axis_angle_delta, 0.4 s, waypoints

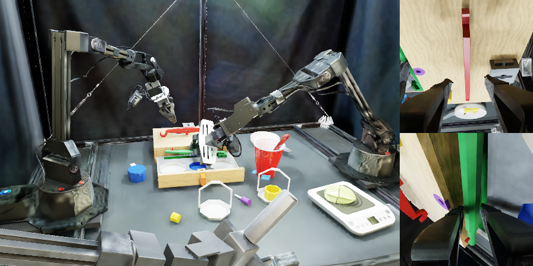R 197 91 49, 68 31 -66, -72 14 -68, 16. L 312 135 134, -2 -34 -94, 100 -8 0, 33. Camera -745 287 525, 90 -21 -39, -23 -97 1

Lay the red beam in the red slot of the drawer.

right position: -0.1 0.1 0.1; gripper: 3.1
left position: 0.1 -0.8 -2.9; rotation: 0.41 -0.51 -0.76 0.1; gripper: 3.4
